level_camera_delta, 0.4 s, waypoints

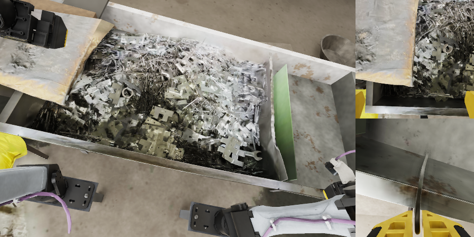R 617 607 35, -3 100 -5, 99 4 15, 4. L -242 337 325, 7 87 49, 99 1 -15, 93. Camera 752, 15 90 41, 99 -17 0

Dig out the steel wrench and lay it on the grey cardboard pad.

R498500506503499501536 L500500500
